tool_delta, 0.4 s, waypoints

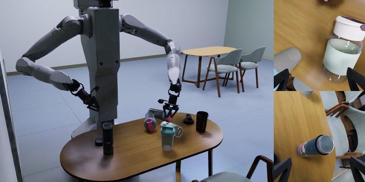R -244 642 1441, 73 62 -28, 16 -55 -82, 88. L 227 784 1624, -21 94 -27, 54 34 77, 88. Base. Head 0 64. Camera 932, 0 34 94, 100 0 0

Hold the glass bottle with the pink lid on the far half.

R512518488494511522502 L480543484483503518502 B500500500 E500500
